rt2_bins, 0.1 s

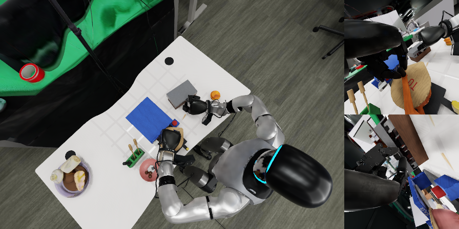R 356 -154 72, 73 -29 -62, 45 89 11, 17, tips -8 72 127, 2 97 123, -44 51 62. L 298 74 135, 17 0 -99, -10 100 -2, 14, tips -14 -76 124, -12 -100 123, -52 -48 59. Camera 248 129 950, 15 -19 -97, -80 -61 0

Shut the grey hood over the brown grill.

0 124 128 128 128 129 132 255 128 128 128 128 128 128 128 128 128 128 128 128 128 128 128 255 128 128 128 128 128 128 128 128 128
